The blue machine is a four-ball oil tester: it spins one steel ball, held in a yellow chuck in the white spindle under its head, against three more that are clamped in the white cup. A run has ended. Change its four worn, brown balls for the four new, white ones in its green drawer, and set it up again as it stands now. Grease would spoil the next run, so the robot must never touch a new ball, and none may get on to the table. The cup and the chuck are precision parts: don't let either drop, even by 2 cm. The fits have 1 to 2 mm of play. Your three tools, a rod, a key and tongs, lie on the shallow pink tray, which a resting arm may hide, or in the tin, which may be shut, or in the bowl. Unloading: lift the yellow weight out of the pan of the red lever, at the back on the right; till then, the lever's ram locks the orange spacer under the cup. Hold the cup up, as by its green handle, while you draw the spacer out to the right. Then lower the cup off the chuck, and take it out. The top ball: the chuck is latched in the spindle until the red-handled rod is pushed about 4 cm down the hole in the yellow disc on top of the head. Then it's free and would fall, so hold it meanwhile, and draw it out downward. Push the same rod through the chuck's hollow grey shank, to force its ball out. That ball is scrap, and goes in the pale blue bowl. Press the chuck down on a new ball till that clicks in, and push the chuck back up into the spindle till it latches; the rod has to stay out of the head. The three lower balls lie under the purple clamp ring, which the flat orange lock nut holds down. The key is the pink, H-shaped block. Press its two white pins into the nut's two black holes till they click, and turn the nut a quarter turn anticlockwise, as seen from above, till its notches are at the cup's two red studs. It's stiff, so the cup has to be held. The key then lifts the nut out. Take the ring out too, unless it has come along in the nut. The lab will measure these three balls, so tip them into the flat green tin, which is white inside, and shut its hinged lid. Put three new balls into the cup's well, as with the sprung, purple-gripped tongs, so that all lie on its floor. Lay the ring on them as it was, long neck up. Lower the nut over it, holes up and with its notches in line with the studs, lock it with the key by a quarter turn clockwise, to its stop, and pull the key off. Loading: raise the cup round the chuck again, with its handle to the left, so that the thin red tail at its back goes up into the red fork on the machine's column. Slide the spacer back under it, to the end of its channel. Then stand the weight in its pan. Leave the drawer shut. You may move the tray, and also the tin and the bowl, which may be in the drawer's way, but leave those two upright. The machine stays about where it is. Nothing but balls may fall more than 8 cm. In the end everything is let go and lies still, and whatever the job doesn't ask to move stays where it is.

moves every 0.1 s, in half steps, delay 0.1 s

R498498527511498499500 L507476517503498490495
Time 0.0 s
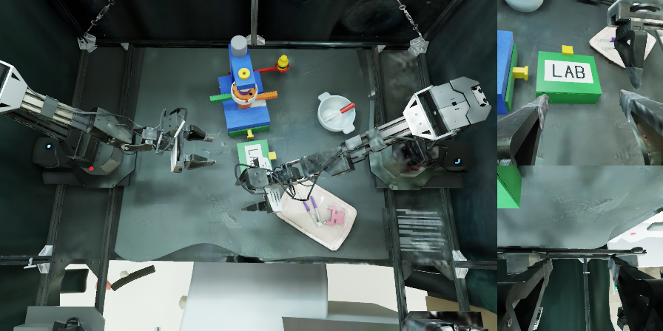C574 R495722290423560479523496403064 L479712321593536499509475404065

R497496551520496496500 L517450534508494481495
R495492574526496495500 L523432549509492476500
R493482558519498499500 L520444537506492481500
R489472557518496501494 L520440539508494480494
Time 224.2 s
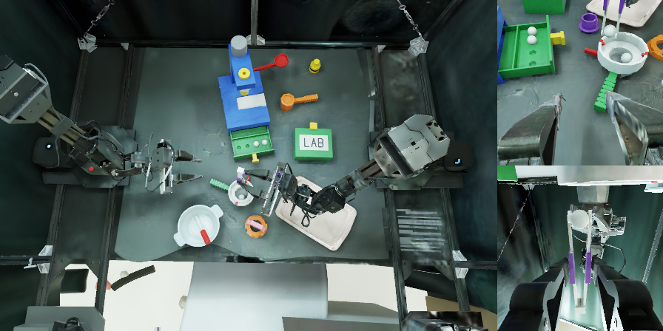C574 R495716303406496534466499406024 L468725311592539507507500400038

R500514485
R500514485
R501512484498500499490
R500504485
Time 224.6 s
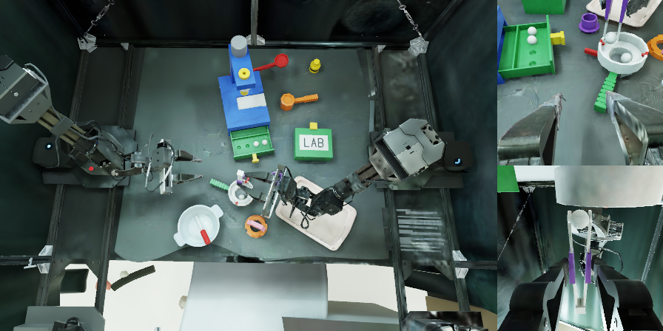C574 R495719302406497534466499406024 L468725311592539507507500400038

R500502487
R499498489
R499496489
R499500489
R499500489
R498498491
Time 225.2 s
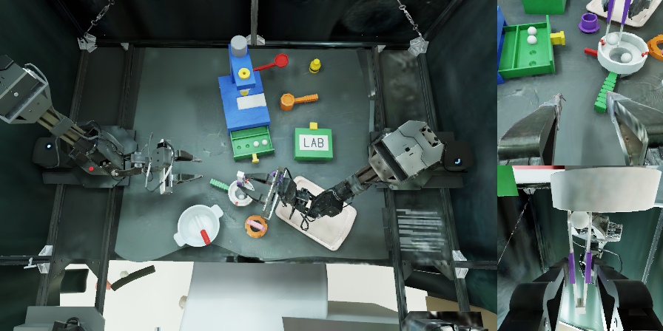C574 R495719301406497534466499406024 L468725311592539507507500400038

R499498496
hold
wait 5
R501508498
R502516501501500502490
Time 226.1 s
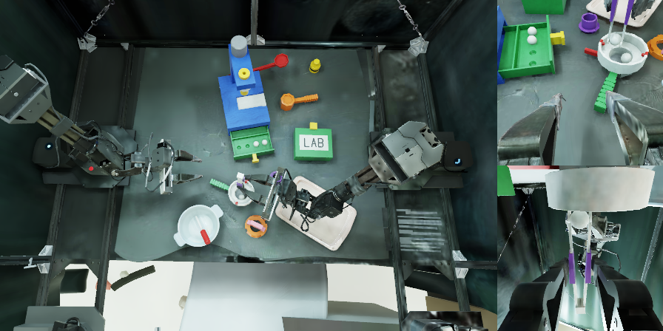C574 R495719300406497534466499406024 L468725311592539507507500400038

R502514501
R502514501
R500514500
R500514500
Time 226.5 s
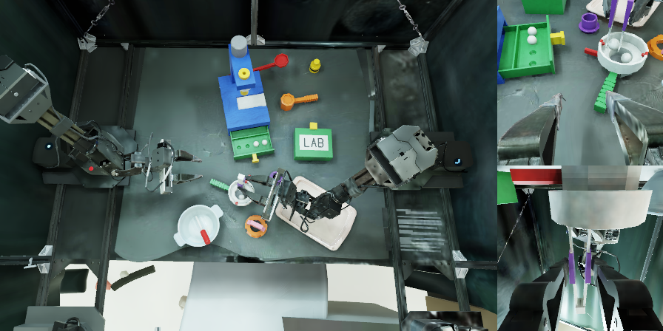C574 R495722300406496534466499406024 L468725311592539507507500400038

R500514500
R500514500
R500508500
R500504500
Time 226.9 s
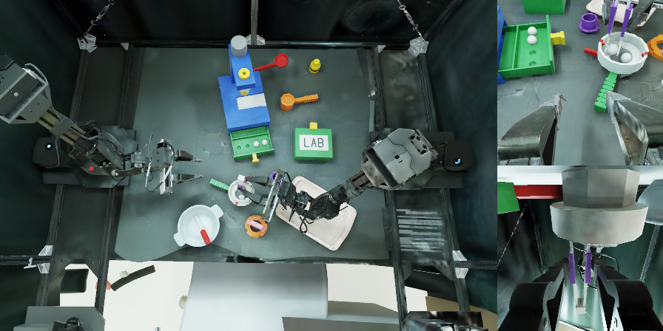C574 R495724300406496534466500406024 L468725311592539507507500400038

hold
hold
hold
hold
hold
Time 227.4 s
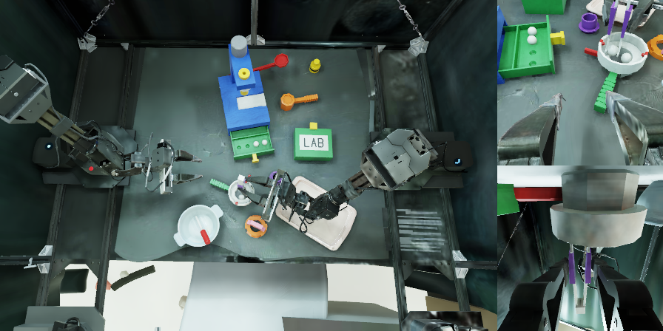C574 R495724300406496534466499406024 L468725311592539507507500400038

R499500502500498500514
hold
R501502504501500498496
R500500506500502500489
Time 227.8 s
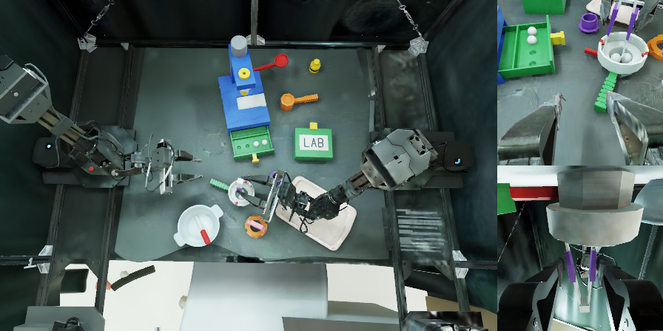C574 R495724300406496532468499405032 L468725311592539507507500400038

R501504504501502498494
R501502504
R501502504
R501500504
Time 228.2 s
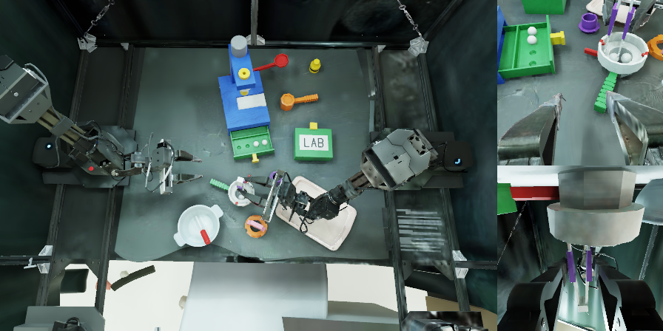C574 R495724300406496533467499406027 L468725311592539507507500400038

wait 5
R500476500
R500454500
R508448521
R514448544
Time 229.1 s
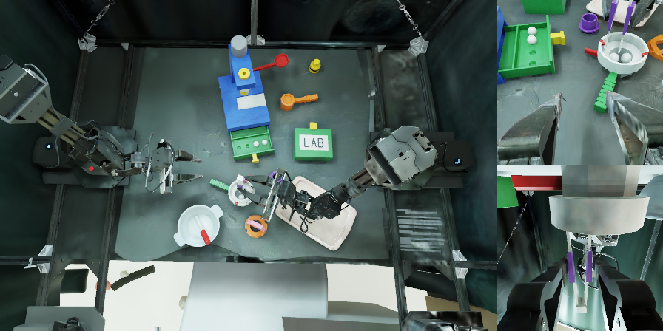C574 R495720301406497533467499406027 L468725311592539507507500400038

R519470568
R522480580
R523488578
R525490576
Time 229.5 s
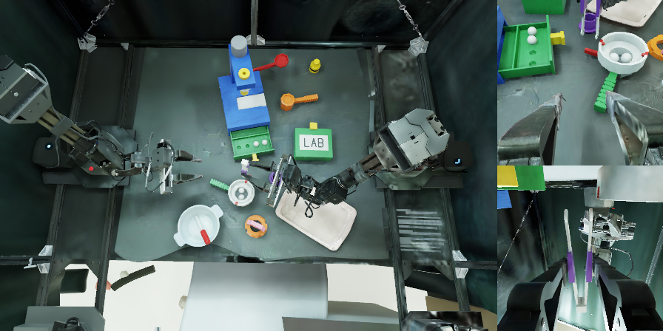C574 R499718312406498534466500406027 L468725311592539507507500400038

R525490576
R524490574
R522492571
R521494563
